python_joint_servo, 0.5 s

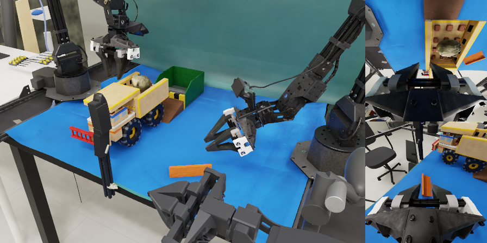R joints 29 -9 72 -7 -36 3, -168 -186 93, -48 75 -45, 84 54 1, 29. L joints -12 -7 20 -8 76 -100, -93 170 183, -13 2 -99, -1 -100 -1, 34. Camera -777 -448 546, 75 42 -51, 49 -87 0
right.servo_j([0.500, -0.162, 1.253, -0.119, -0.624, 0.058])
right.gripper.move(0.029)
left.servo_j([-0.206, -0.127, 0.355, -0.136, 1.334, -1.740])
left.gripper.move(0.034)

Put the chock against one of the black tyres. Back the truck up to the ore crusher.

right.servo_j([0.519, -0.073, 1.290, -0.126, -0.703, 0.051])
right.gripper.move(0.028)
left.servo_j([-0.211, -0.114, 0.323, -0.126, 1.339, -1.747])
